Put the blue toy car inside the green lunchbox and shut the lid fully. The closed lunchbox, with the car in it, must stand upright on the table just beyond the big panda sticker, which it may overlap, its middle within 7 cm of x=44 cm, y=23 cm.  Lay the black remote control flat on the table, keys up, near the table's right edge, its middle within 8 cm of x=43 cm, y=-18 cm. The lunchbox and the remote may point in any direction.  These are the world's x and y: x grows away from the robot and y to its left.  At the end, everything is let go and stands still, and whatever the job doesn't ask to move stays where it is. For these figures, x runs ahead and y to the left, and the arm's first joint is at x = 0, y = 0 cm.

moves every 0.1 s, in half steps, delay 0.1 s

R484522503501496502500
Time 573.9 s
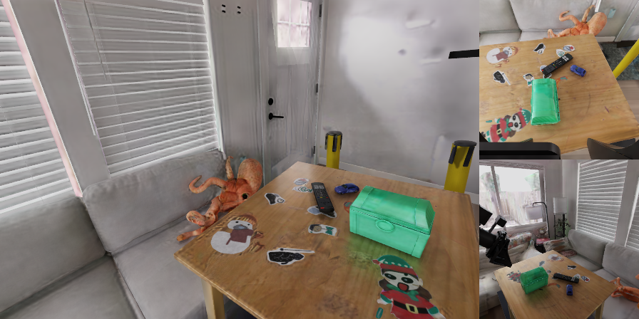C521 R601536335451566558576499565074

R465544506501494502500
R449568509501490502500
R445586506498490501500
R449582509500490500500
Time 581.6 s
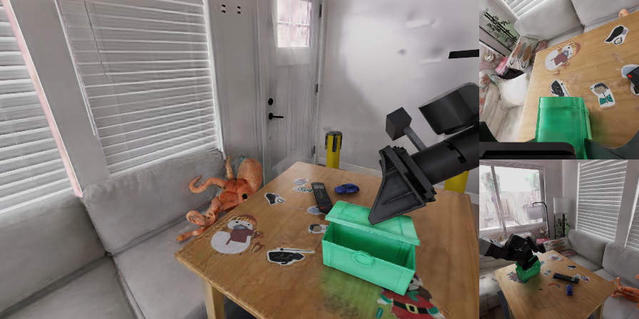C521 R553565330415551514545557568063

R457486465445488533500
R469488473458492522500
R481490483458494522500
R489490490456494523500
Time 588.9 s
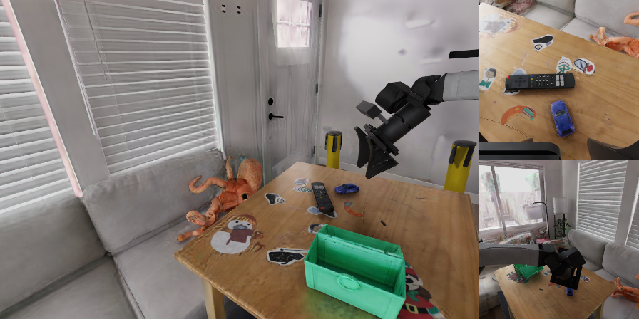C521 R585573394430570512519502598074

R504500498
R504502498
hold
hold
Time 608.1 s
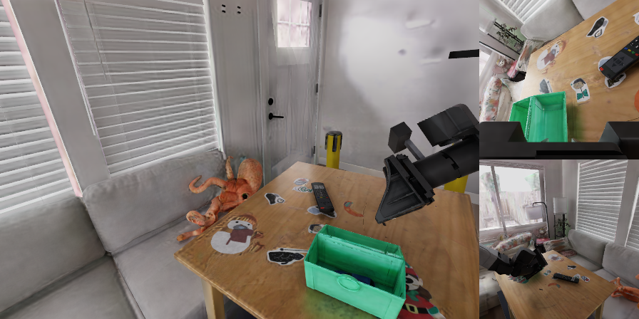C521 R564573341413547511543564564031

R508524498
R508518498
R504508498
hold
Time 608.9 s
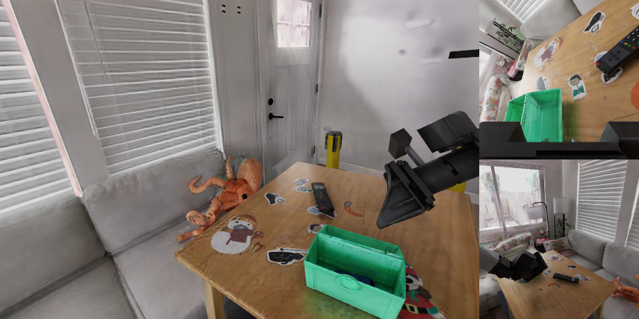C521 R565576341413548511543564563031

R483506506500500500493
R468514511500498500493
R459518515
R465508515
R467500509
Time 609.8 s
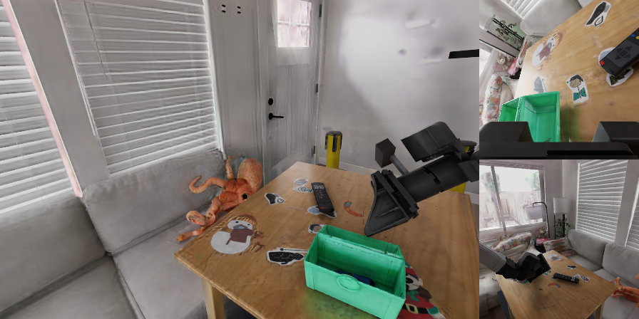C521 R559582341413549507542566562024

R475504508505504502500
R475502508507504501500
R477502508504504500500
R482500509
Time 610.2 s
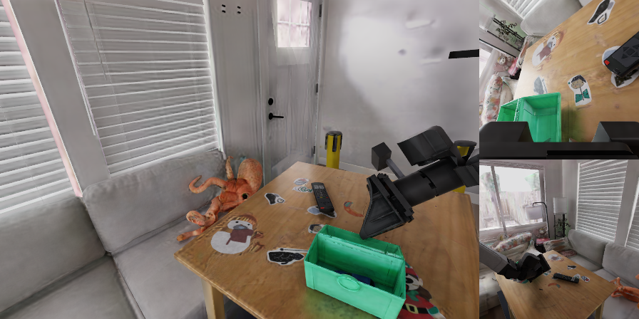C521 R557583340413548508542566562024

R487498510
R488496512504502500500
R488492512507502501500
R489494510
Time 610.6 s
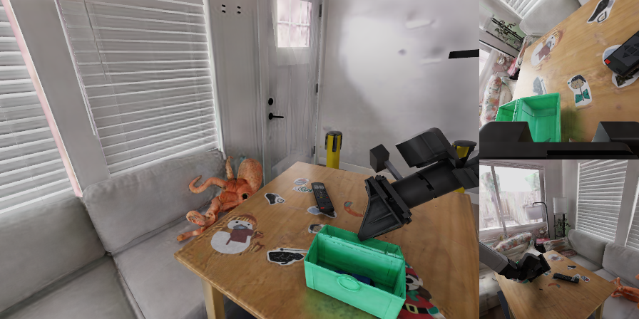C521 R556583341413548509543566562024

R494496505
hold
hold
hold
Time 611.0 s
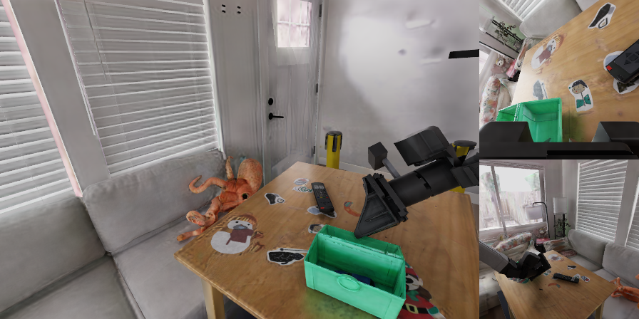C521 R555583342413548510543565563024

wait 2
R502500499500500500495
R502502499500500500495
R502502499500500500495
R502502499500500500495
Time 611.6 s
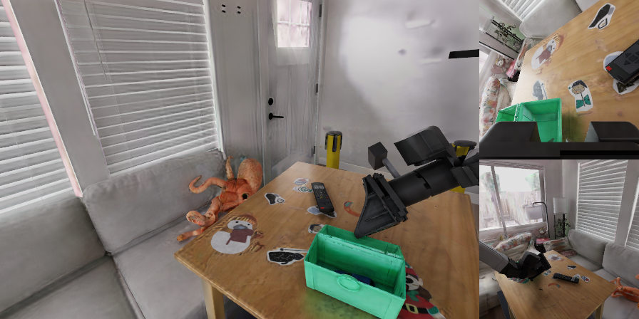C521 R555582342413548510543565563019

R502502499500500500495
R502502499499500498495
R502502499499500498495
R502502499499500498495
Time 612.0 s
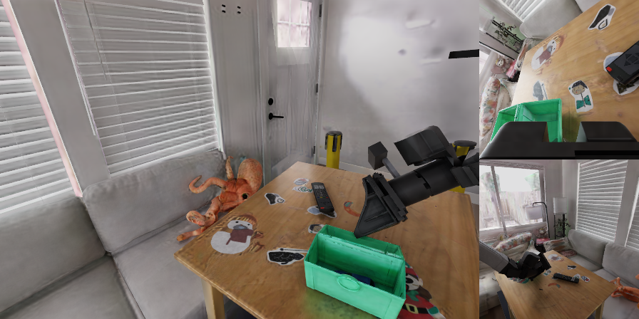C521 R555582342413548510543565563002

hold
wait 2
R504490503511500490509
R507480506525500482500
R508470507536500474500
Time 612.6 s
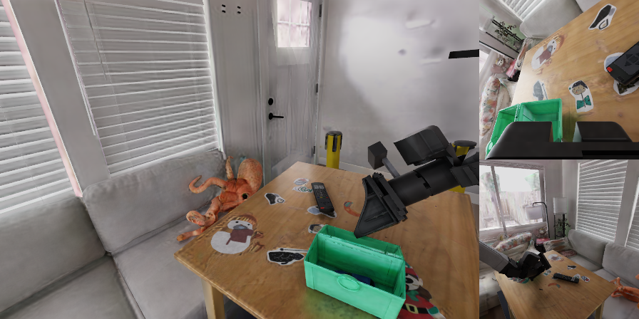C521 R555582342414550512544560567002

R511458508545500470500
R511452510549500468500
R513454509549502468500
R514454507549502468500
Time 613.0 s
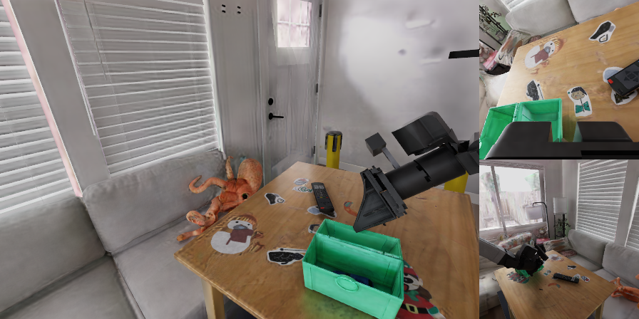C521 R555577343423559524551536578002

R514454507549502468500
R513454505549502468500
R512454503549500468500
R514454502548502466500
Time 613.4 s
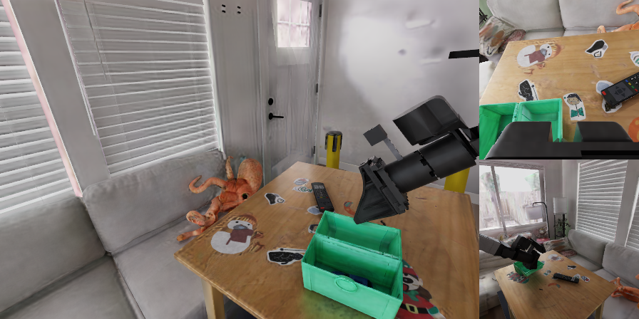C521 R555573343431562538554509584002

R513454500548502466500
R512454497546502467500
R514454496546502467500
R513456494546502467500
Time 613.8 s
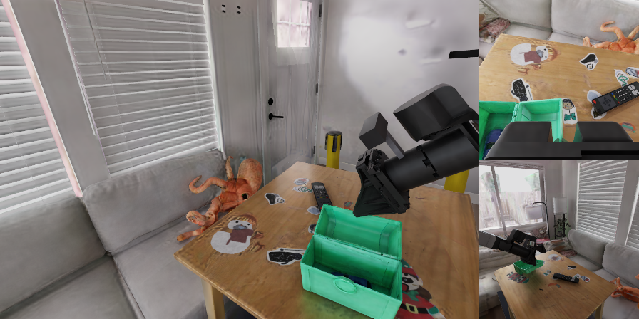C521 R553568342440562552553482583003

R512456492548502466500
R510458489548502466500
R507458488548502466500
R507460486546502467500
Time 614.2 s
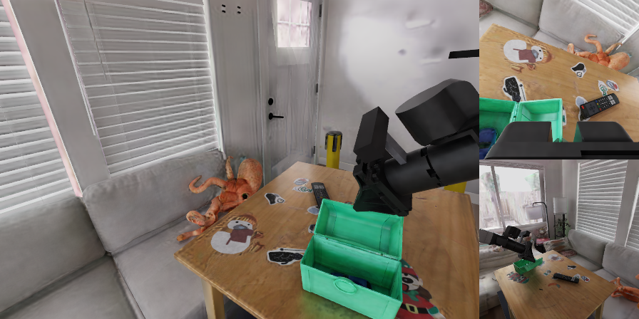C521 R552563339449556565548455576003

R502464486546502467500
R500468487546502467500
R497472488549504468500
R495474489549504468500
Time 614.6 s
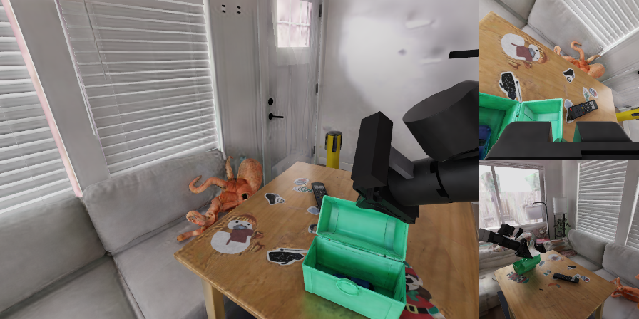C521 R551559336456547576538433563002

R492476488549504468500
R491478486549504468500
R490480485550504470500
R490482483548502471500
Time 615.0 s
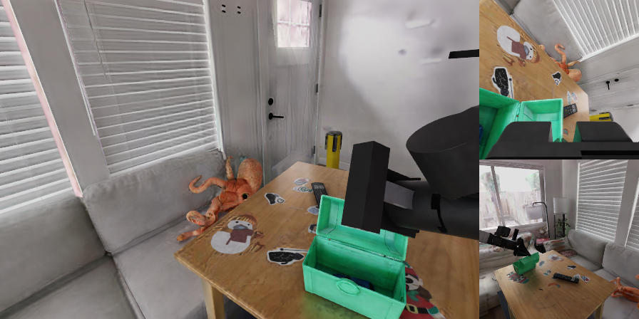C521 R548557332462534586526415545002

R489484481548502471500
R491488480548502471500
R492490479546504471500
R492492479543504473500
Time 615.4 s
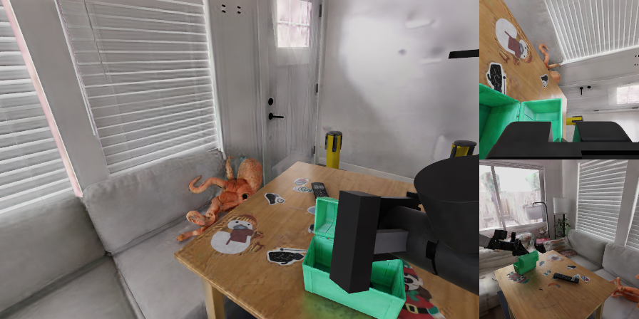C521 R545556328466518592512404524002

R493492481542502476500
R493494481538502477500
R495494480536502478500
R491496476533502480500
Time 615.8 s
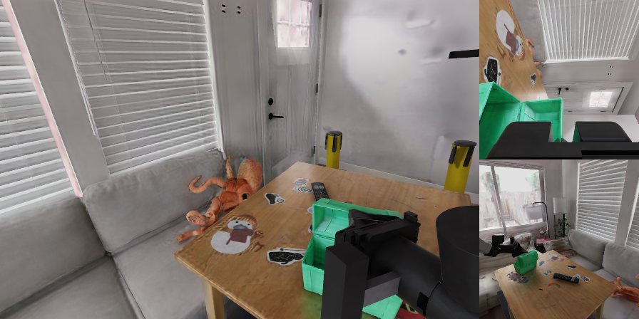C521 R543556326467506594502400507002

R490498469531500481500
R485504465524500486500
R484504466516500492500
R485504469510502498500
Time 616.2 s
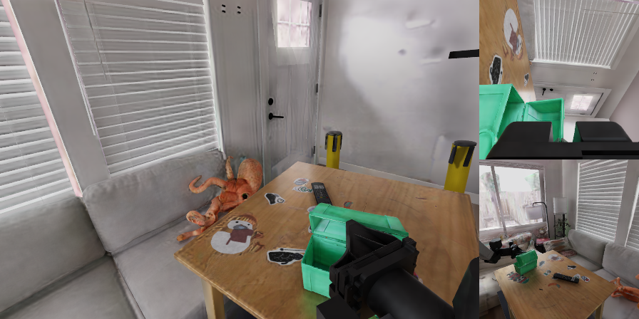C521 R540558320467497594492401494002

R492500477507502501500
R491502480
R491506482
R491508482
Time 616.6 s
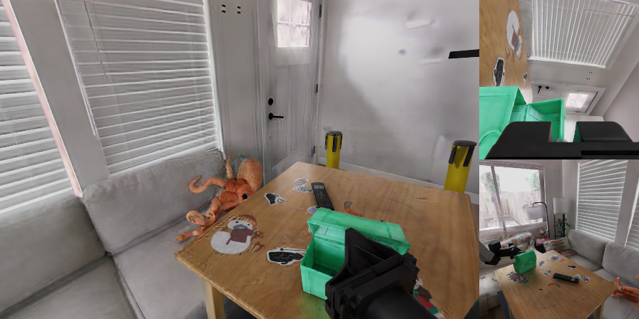C521 R539559318469495595491401492002

R491512480
R491514480
R490516478
R491516482
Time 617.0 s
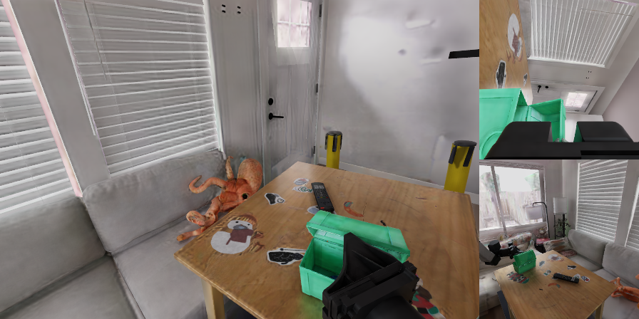C521 R537560316469494595492401491003

R494514487
R498510490
R498508492
R499508494
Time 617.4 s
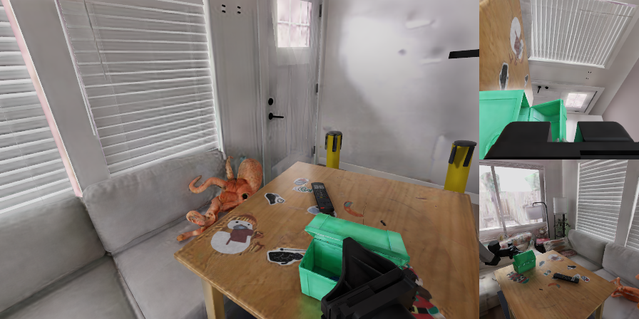C521 R537560315469494595492401491003

R499508494
R498508496
R499506498
R500504500
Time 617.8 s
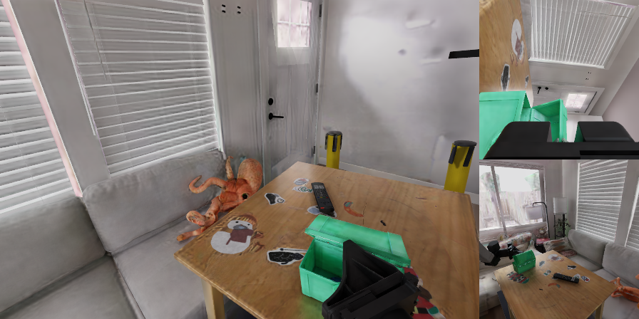C521 R536561314468494595492401491003

hold
hold
R500504500486500509539
R500506500475500516539
R498502496464500522528
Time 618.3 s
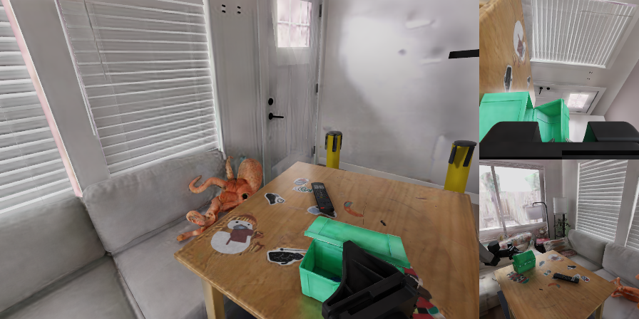C521 R536564314468499595495400497039

R500484496459500531507
R488488479455500530500
R475486461453500531500
R477464460456498530500
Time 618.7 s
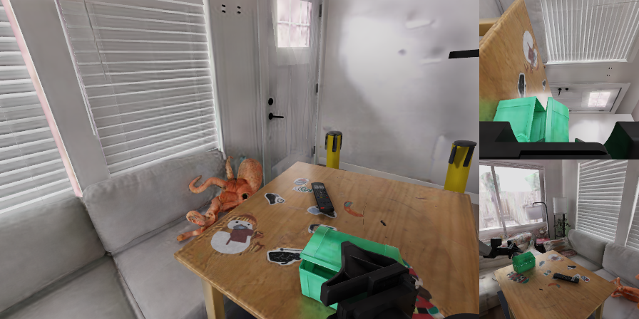C521 R533565312468512594508401515041

R491446467460498523500
R509430487463500520500
R516418501464500522500
R526412523461502525500
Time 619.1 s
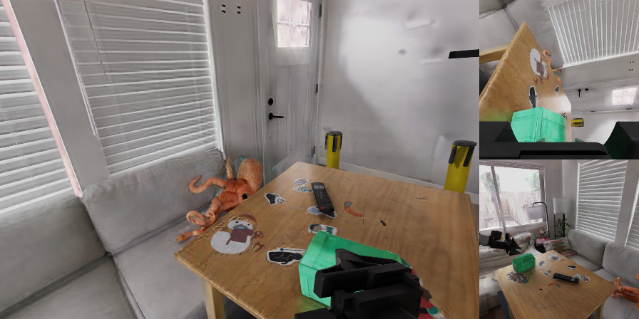C521 R530559306465525590520408534041

R533408542461504530500
R536428567465514534500
R538448579472522538500
R535470583474528539500
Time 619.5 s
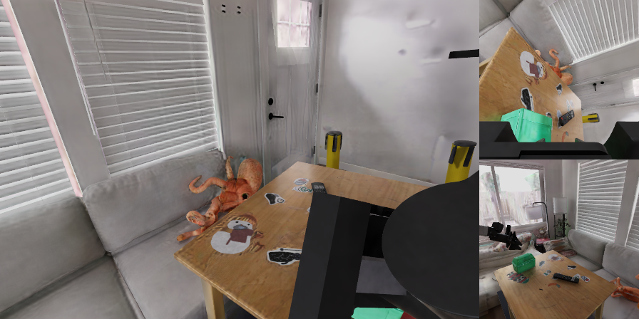C521 R534552316469533589537418543041

R533482579477528540500
R530482577478528542500
R527484576480528543500
R525486577481530544500
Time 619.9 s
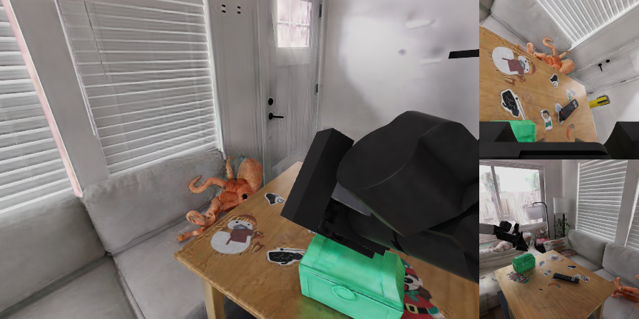C521 R539554329478537590557430542041

R524490579481530544500
R524500579481530544500
R524512577480530543500
R524526577480530541500
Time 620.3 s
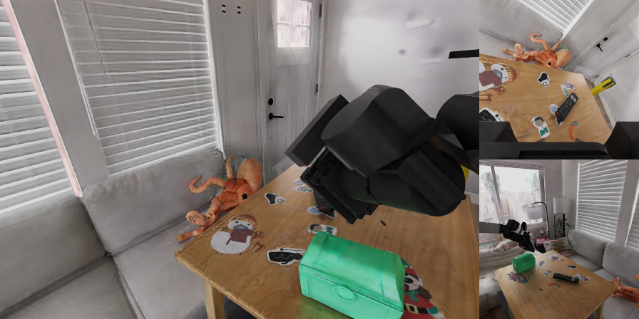C521 R543553340485539591575445536041

R521534576479530539500
R521538576479530539500
R520536575479530539500
R514522549485520529500
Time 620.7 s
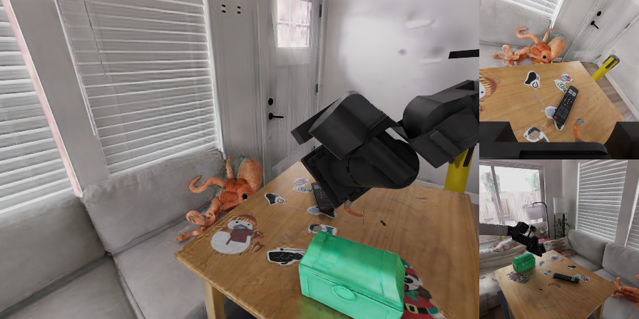C521 R547561355495545589590464523041

R513522547485518529500
R516526552484520532500
R508520540486516527500
R512528549486518527500
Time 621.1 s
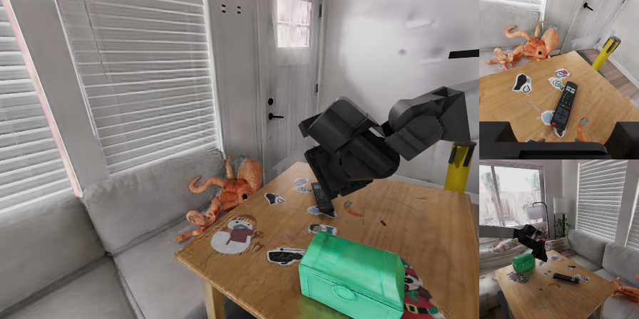C521 R549566362498550587596477515041

R517528550486520527500
R514526549488518526500
R509514533490512520500
R506510526491510518500
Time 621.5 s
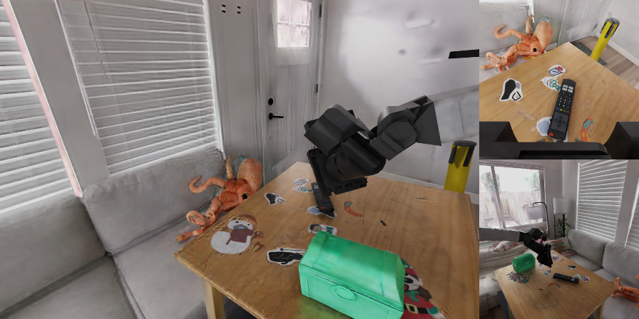C521 R552572369502554584599486506041

R503506521493508517500
R502504523493508517500
R503506521493506514500
R507504523493506512500
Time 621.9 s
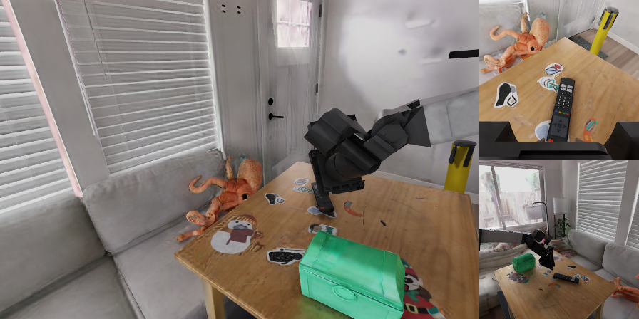C521 R551574371502556583600492502041

R508502523494506512500
R508500521494506512500
R507500519494506512500
R504500518496504511500
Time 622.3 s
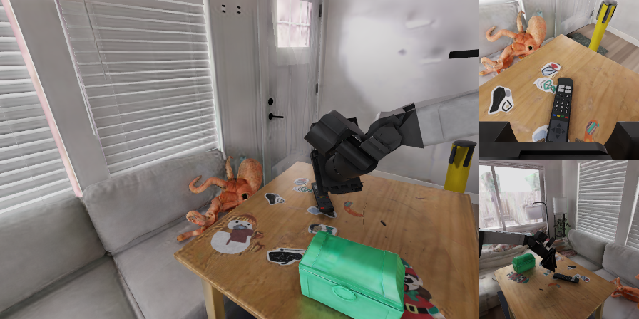C521 R552576374503557582600496499041

R504496514495502509500
R504494509496500506500
R501490506
R501490506
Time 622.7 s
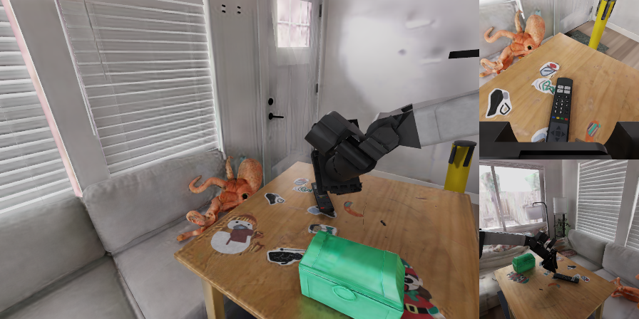C521 R552577374503558582600497498041

R503490505
R503490505
R503490505
R503488505
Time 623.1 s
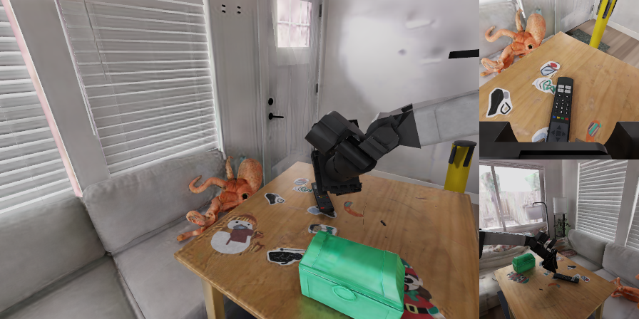C521 R552577375503559581600498498041

R501488502
R498488501
R499490498
R499490498
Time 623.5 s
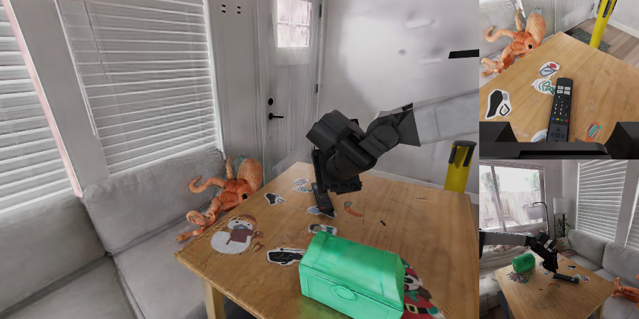C521 R553577375502559581600499498041

R499492498
R499492498
R499492498
R499492498
R500492500
R500492500
R500492500
R500492500
R501494502
R500494500
R502502528500500500526
R503512554500500500526
R502516550500500500515
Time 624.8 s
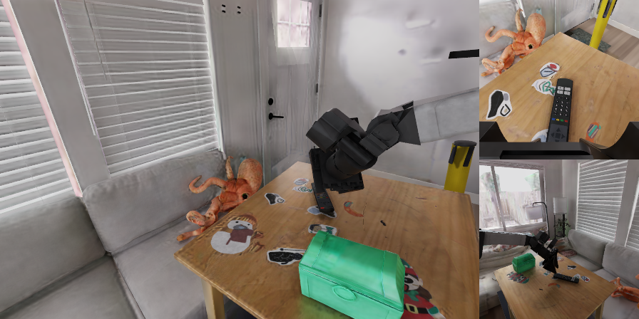C521 R552571379500557582600503498069

R508550554
R511588546492498488500
R504602540491496486500
R501592526491494486500
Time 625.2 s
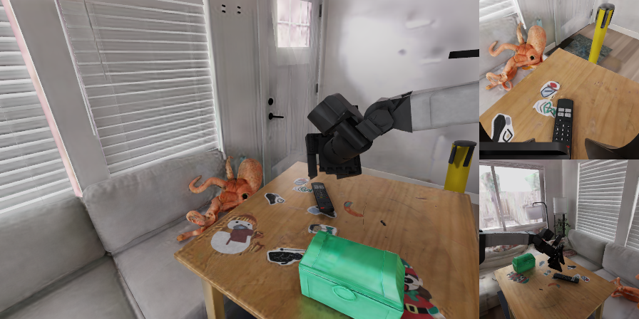C521 R553574386502557582600502496068

R501578520493496490500
R495566518497496493500
R493562519498496496500
R497566517497496495500
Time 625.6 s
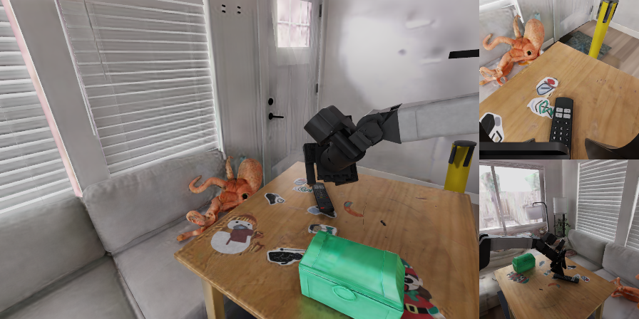C521 R553577388502557582600502497068

R500572518495496494500
R503578516495498494500
R503580516495498494500
R502574514495498494500
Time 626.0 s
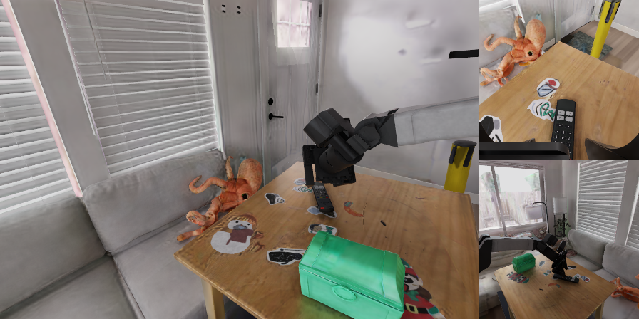C521 R553579390501557582600502497068

R501566511495498494500
R499562507497498493500
R501558506497496493500
R500554504497496493500
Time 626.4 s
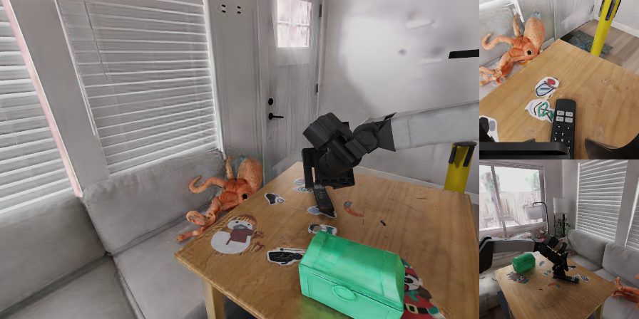C521 R553581391501557582600502497068

R500554504497498493500
R502556504495498494500
R504552503495498494500
R503536501496498495500
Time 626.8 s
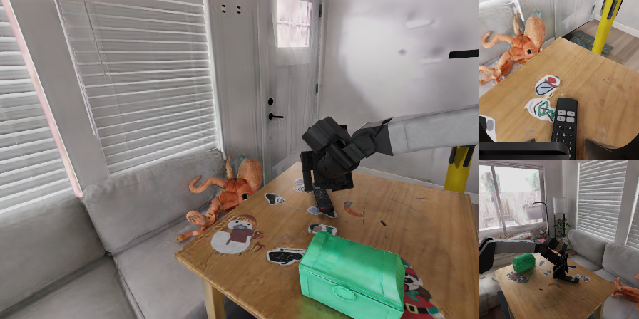C521 R553586391502558581600500498068

R502512504
R499496503
R501498502
hold
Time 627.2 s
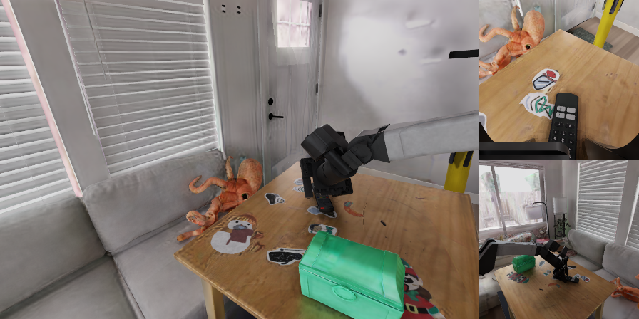C521 R553588391502559581600499498068

hold
R499498498500500500492
R499498498500500500492
R499498498500500500483
R499498498500500500483
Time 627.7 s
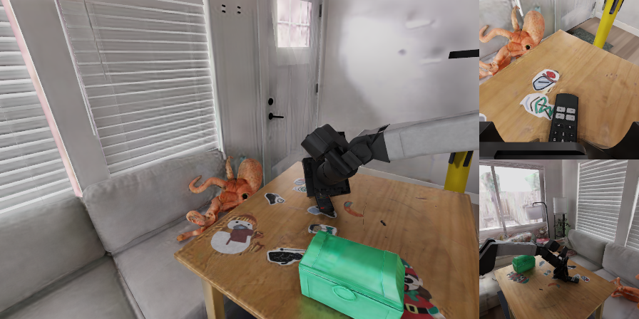C521 R553588391502559581600499498053

R499500498500500500483
R499500498500500500483
R501500497500500500492
R501500497500500500483
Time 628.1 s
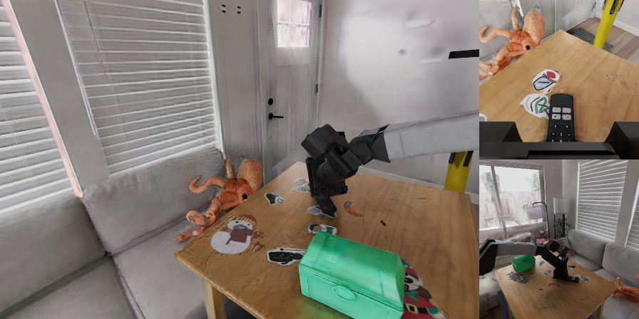C521 R553588391502559581600499498035

R501500497500500500483
R501500497500500500492
R502500499500500500492
R502500499500500500492
